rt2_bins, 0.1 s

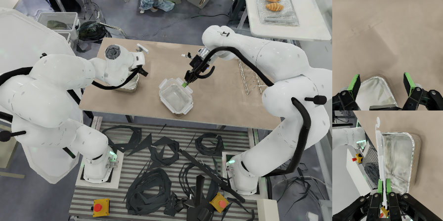R 362 -41 137, -52 54 -66, 46 -48 -75, 3. L 475 230 99, 46 -17 -87, -53 -84 -11, 81. Camera -230 25 991, 45 3 -89, 8 -100 1

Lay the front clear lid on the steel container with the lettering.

0 131 126 121 120 119 128 253 128 128 128 128 128 128 0
